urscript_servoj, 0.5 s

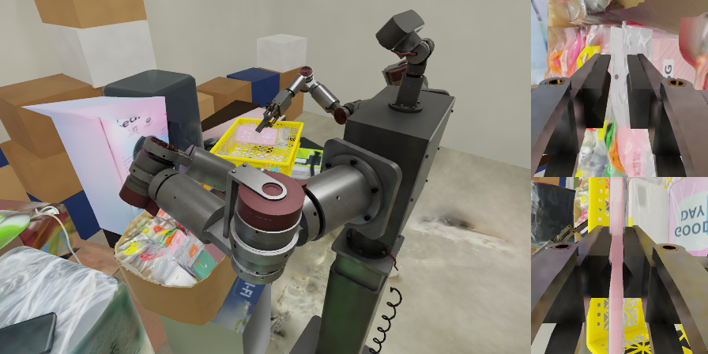R joints 150 -62 -73 -49 69 110 4, 505 -206 158, 8 87 -48, 20 -49 -85, 6. L joints -9 76 36 -122 -38 85 -60, 467 182 26, 73 -3 -69, -68 -18 -71, 12. Camera -179 703 704, 48 -67 -56, -81 -58 0
servoj([2.6198, -1.0793, -1.2706, -0.8621, 1.2067, 1.9178, 0.0627]) # right
rq_move(236) # right
servoj([-0.1528, 1.3290, 0.6317, -2.1276, -0.6707, 1.4897, -1.0559]) # left
rq_move(218) # left

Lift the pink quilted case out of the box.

servoj([2.6143, -1.0877, -1.2865, -0.7976, 1.1909, 1.8804, 0.0054]) # right
rq_move(255) # right
servoj([-0.0985, 1.3100, 0.6501, -2.0883, -0.6100, 1.4729, -1.0429]) # left
rq_move(221) # left
